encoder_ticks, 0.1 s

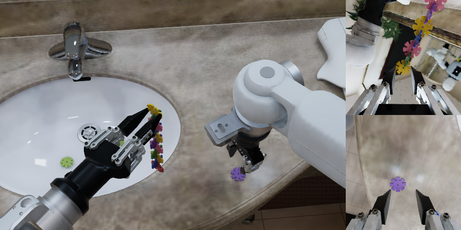R joints 1 49 -43 85 -21 -14 -80, 518 -204 44, 7 2 -100, 91 40 7, 43. L joints 13 -34 53 -117 107 20 15, 503 -31 278, 71 -70 0, 65 66 -39, 31. Camera 82 -33 963, 52 -4 -85, -8 -100 0
2058,2604,1559,3013,1813,1886,1141,43,2191,1657,2654,715,3264,2278,2216,31

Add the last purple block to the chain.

2059,2614,1540,2985,1821,1896,1136,44,2191,1657,2654,715,3264,2278,2216,18
